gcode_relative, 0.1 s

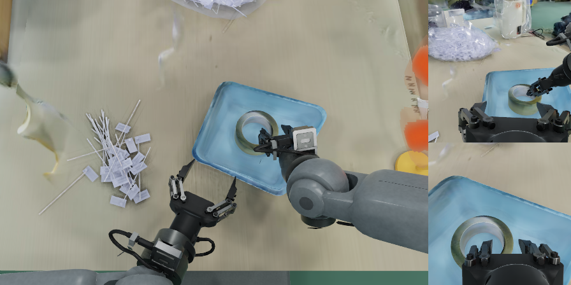R 531 -136 46, 57 10 -82, 18 -98 0, 49. L 408 6 172, 79 -35 -50, -40 -92 0, 89. Camera 296 3 853, 24 0 -97, 0 -100 -1

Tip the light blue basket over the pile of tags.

T1 G91 G1 X0.1 Y-0.2 Z0.7 A0.0 B0.0 C0.0 S49.9
T2 G91 G1 X0.0 Y0.0 Z0.0 A0.0 B0.0 C0.0 S89.4
